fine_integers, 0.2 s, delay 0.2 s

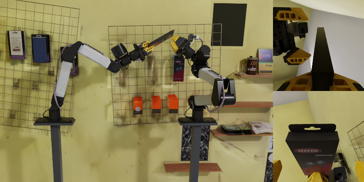R 79 -261 641, 24 78 58, 95 -8 -30, 93. L 77 -136 615, 7 -87 49, 29 49 82, 11. Camera -1370 -4 667, 98 -4 -21, -3 -100 1
7896,-26124,64136,-9411,-4539,-13768,9304,7708,-13568,61451,10353,2216,-2331,1086

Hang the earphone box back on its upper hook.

8170,-24580,67012,-9193,-4629,-14017,9400,7708,-13568,61451,10353,2216,-2331,330
